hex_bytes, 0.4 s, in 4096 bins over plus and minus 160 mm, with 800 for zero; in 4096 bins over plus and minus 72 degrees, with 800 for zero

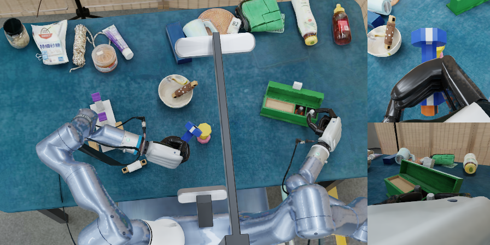R 424 1399 555, -49 19 85, 87 1 50, 20, tips -6 97 113, -22 112 142, -25 79 89, -39 79 74, -58 82 68. L -3 1347 438, 46 65 60, 73 10 -67, 24, tips 3 97 119, 24 117 143, 24 77 86, 39 75 74, 56 75 66. Camera 1474, 0 94 35, 100 0 0

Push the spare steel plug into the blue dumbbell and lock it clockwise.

87D72889180859F7EDBA8800800800800800800800800800800800800800800800800800800800800800FFF800800800800800800800800800800800800800800800
